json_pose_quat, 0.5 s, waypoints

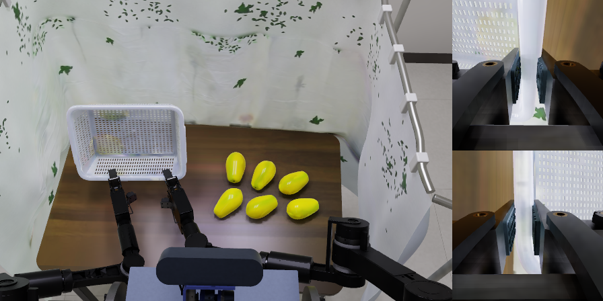R 536 175 139, 89 39 -26, 28 1 96, 13. L 532 348 139, 90 34 -26, -27 0 -96, 13. Camera -182 -27 1434, 53 1 -85, 2 -100 0
{"right": {"position": [0.536, 0.175, 0.139], "rotation": [0.306, 0.468, 0.640, 0.527], "gripper": 0.013}, "left": {"position": [0.532, 0.348, 0.139], "rotation": [0.518, -0.631, 0.479, -0.322], "gripper": 0.013}}

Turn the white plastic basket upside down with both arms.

{"right": {"position": [0.537, 0.132, 0.179], "rotation": [0.436, 0.356, 0.557, 0.611], "gripper": 0.000}, "left": {"position": [0.537, 0.301, 0.180], "rotation": [0.602, -0.543, 0.370, -0.453], "gripper": 0.000}}
